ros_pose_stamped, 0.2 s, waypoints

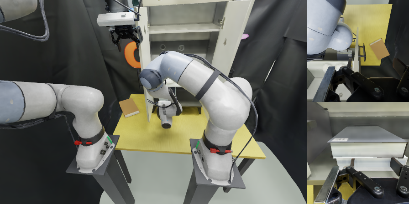R 575 -81 153, 100 -2 -9, -2 -100 0, 80. L 245 113 708, 24 0 -97, 0 100 -1, 88. Camera -382 -82 862, 80 12 -59, 11 -99 -6
right_pose: {position: {x: 0.5753, y: -0.0808, z: 0.1534}, orientation: {x: 0.738, y: -0.007, z: 0.675, w: 0.010}}
right_gripper: {position: 0.0801}
left_pose: {position: {x: 0.2454, y: 0.1130, z: 0.7077}, orientation: {x: -0.002, y: 0.993, z: -0.003, w: 0.119}}
left_gripper: {position: 0.0880}

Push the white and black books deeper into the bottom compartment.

right_pose: {position: {x: 0.5820, y: -0.0766, z: 0.1474}, orientation: {x: 0.738, y: -0.002, z: 0.675, w: 0.001}}
left_pose: {position: {x: 0.2455, y: 0.1130, z: 0.7077}, orientation: {x: -0.002, y: 0.993, z: -0.003, w: 0.119}}
left_gripper: {position: 0.0878}
